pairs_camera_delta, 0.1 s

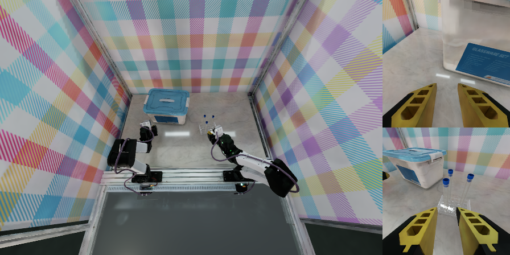R 143 27 931, -41 -59 70, 90 -39 20, 34. L -308 -5 1038, -9 -56 83, 98 -20 -2, 34. Camera 963, -2 -51 -86

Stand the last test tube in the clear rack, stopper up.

R: position x=-1 y=-3 z=-3 rotation rx=+0.4 ry=-0.3 rz=+0.1 | L: position x=+0 y=+0 z=+0 grip=-1
